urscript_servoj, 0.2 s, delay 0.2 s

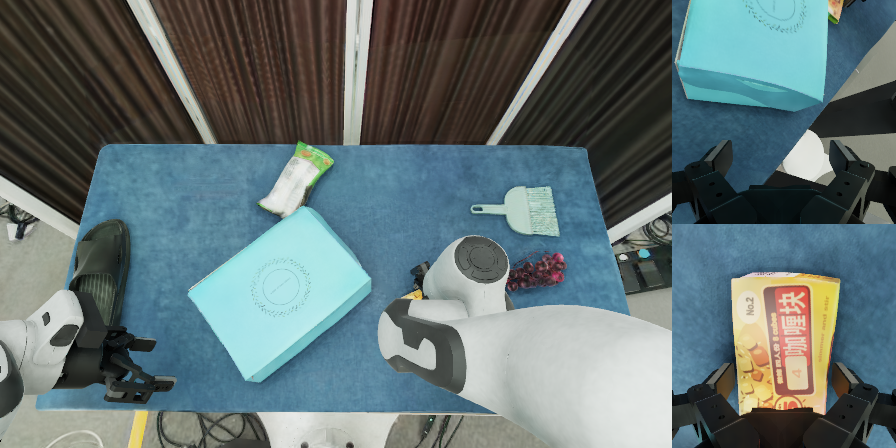R joints 16 18 -5 -148 7 166 18, 427 -177 16, 0 0 -100, -85 -52 0, 85. L joints 26 -27 4 -169 -35 120 44, 267 281 172, 5 -58 -81, -59 -67 44, 85. Camera 256 -8 868, 36 4 -93, 9 -100 -1
servoj([0.2751, 0.3180, -0.0855, -2.5912, 0.1182, 2.9022, 0.3207]) # right
rq_move(1) # right
servoj([0.4545, -0.4671, 0.0780, -2.9442, -0.6184, 2.0983, 0.7732]) # left
rq_move(1) # left

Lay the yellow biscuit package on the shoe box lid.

servoj([0.2749, 0.3188, -0.0853, -2.5898, 0.1181, 2.9020, 0.3192]) # right
rq_move(12) # right
rq_move(0) # left
